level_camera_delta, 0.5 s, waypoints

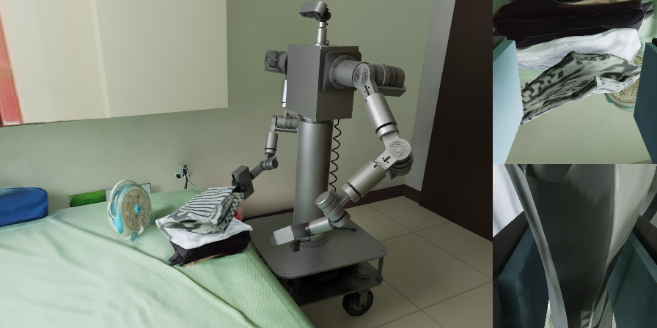R -82 737 1590, -61 25 -76, -20 -97 -15, 20. L 113 673 1088, -57 59 57, -79 -19 -59, 40. Camera 923, 0 34 94, 100 0 0

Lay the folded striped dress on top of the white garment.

R499526499509501491507 L500500500499501501500
